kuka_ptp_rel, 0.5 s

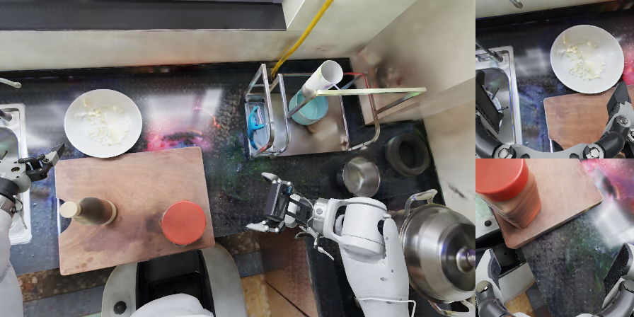R joints -122 -48 123 -133 -19 -49 59, 267 -222 218, 34 73 -59, 88 -47 -7, 120. L joints 89 -85 -93 -128 78 -7 -63, 457 237 221, 82 -13 -56, -15 -99 1, 121. Camera 279 -41 847, 14 -24 -96, -16 -96 22

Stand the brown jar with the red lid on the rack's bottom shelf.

R: PTP_REL {A1 7.88, A2 10.18, A3 -13.98, A4 -1.21, A5 -2.82, A6 0.48, A7 -5.28}
R: GRIP(120.6)
